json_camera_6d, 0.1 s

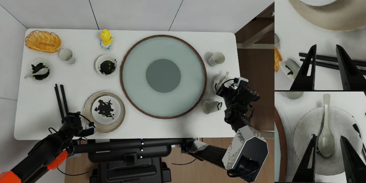R 452 -23 824, 23 -57 79, 94 35 -2, 32. L -277 114 760, 5 -41 91, -12 90 41, 29. Camera 853, 5 -17 -98
{"right": {"position": [0.452, -0.023, 0.824], "rotation": [0.269, -0.745, -0.611, 0.935, 0.353, -0.019], "gripper": 0.032}, "left": {"position": [-0.277, 0.114, 0.760], "rotation": [0.991, 0.133, 0.007, -0.124, 0.904, 0.409], "gripper": 0.029}}

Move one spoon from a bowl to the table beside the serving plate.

{"right": {"position": [0.452, -0.023, 0.824], "rotation": [0.269, -0.745, -0.611, 0.935, 0.353, -0.019], "gripper": 0.032}, "left": {"position": [-0.306, 0.083, 0.758], "rotation": [0.999, 0.037, 0.011, -0.038, 0.924, 0.382], "gripper": 0.030}}
